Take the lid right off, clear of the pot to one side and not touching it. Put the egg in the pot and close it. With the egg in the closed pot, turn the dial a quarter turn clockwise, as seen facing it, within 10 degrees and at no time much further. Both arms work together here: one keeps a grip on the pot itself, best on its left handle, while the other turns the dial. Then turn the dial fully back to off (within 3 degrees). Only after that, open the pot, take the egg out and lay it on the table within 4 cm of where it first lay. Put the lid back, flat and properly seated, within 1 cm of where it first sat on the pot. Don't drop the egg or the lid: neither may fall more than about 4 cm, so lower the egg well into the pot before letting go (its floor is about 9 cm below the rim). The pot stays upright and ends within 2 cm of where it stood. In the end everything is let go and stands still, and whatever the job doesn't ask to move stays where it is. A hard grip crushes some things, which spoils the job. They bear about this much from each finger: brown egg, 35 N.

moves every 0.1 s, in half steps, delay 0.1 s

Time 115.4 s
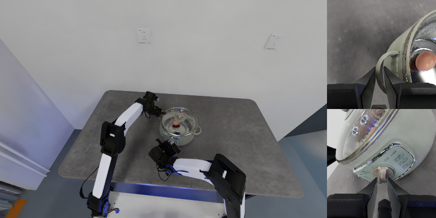C546 R512682352516544588560567456014 L499680405545581538583478449013

R504502502478494460500
R506502501478494460500
R504502502478494460500
R504502502478494460500
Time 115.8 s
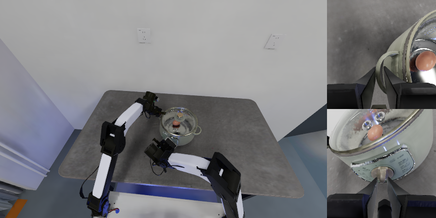C546 R511682352524551582575543451014 L499680405545581538583478449013

R504502502478494460500
R504502502480494462500
R506502501480494462500
R504502502480494460500
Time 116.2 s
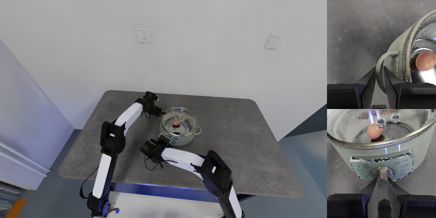C546 R511682352534555576585517450014 L499680405545581538583478449013

R504502502478494460500
R506502501478494460500
R504502502487496475500
R504502502495498486500
